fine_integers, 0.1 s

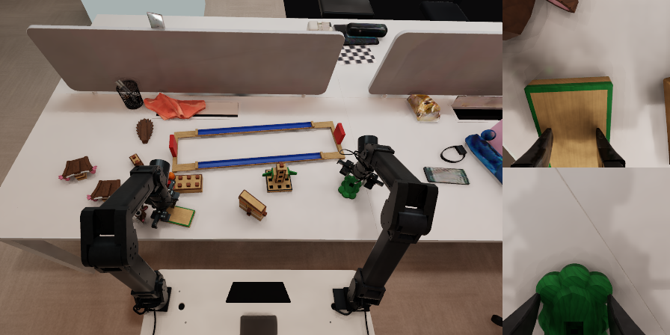R 413 -378 31, 22 -16 -96, -58 -81 0, 53. L 274 309 28, 0 0 -100, 97 -23 0, 38. Camera -93 41 915, 53 -2 -85, 0 -100 2
41336,-37846,3055,28870,-9318,3911,5291,27409,30854,2785,-24606,-19516,-16,3767

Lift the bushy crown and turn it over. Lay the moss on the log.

41494,-37801,1712,28976,-9235,3744,5314,27708,30859,1721,-24597,-19494,33,3740
